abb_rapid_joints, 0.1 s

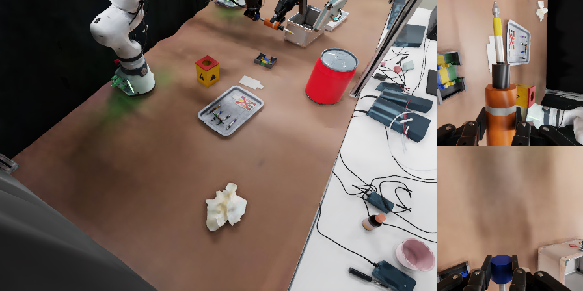R joints 6 33 55 -115 -40 156 -85, 342 89 200, 10 44 -89, 16 88 45, 29. L joints 4 23 -36 -123 -76 132 43, 450 74 199, -17 -87 -46, -8 -45 89, 37. Camera 841 -1129 868, -29 48 -83, 86 52 0
T_ROB_R: MoveAbsJ [5.9,32.6,54.5,-115.1,-39.8,156.0,-85.0], vmax, fine, tool0;
T_ROB_R: g_MoveTo 28.6;
T_ROB_L: MoveAbsJ [4.4,22.6,-36.4,-122.9,-75.9,131.7,43.2], vmax, fine, tool0;
T_ROB_L: g_MoveTo 36.7;

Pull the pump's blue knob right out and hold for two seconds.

T_ROB_R: MoveAbsJ [4.0,35.5,55.1,-112.4,-38.8,154.4,-89.1], vmax, fine, tool0;
T_ROB_R: g_MoveTo 0.2;
T_ROB_L: MoveAbsJ [4.5,22.8,-36.3,-122.7,-75.8,131.8,43.3], vmax, fine, tool0;
T_ROB_L: g_MoveTo 0.1;
